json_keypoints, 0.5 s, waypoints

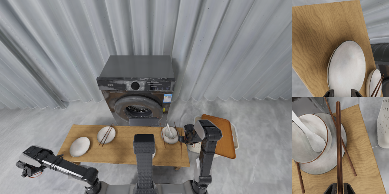R 250 -300 421, 21 18 -96, -23 -95 -23, 4. L 154 679 407, 61 -38 -70, 58 -39 71, 16. Camera -90 -29 1393, 66 2 -75, 0 -100 -3
{"right": {"points": [224.4, -321.4, 536.6, 253.0, -289.1, 423.9, 247.4, -311.5, 418.6]}, "left": {"points": [80.8, 724.5, 491.0, 164.4, 672.5, 420.1, 143.3, 686.5, 394.2]}}

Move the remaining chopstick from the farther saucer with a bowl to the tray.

{"right": {"points": [297.3, -498.0, 529.3, 323.0, -487.2, 412.2, 316.9, -506.2, 410.8]}, "left": {"points": [80.9, 724.6, 491.2, 164.7, 672.7, 420.4, 143.4, 686.8, 394.3]}}
